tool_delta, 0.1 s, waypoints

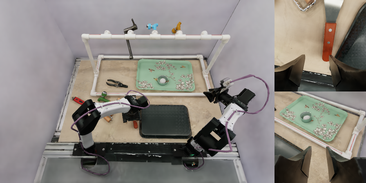R 411 784 463, -48 25 84, 87 0 49, 34. L -59 950 346, -13 97 20, 97 8 21, 57. Camera 998, -2 86 51, 100 2 0

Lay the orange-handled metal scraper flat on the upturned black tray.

R499500500500500500499 L524517490493511500501
